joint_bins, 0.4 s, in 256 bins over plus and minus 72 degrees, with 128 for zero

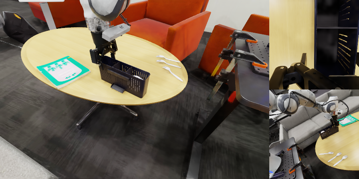R joints 14 79 2 -52 1 124 18, 699 195 87, -13 2 -99, 9 100 0, 88. Camera 358 622 453, 29 -65 -70, -90 -44 3

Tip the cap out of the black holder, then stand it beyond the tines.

128 129 128 129 128 127 128 127
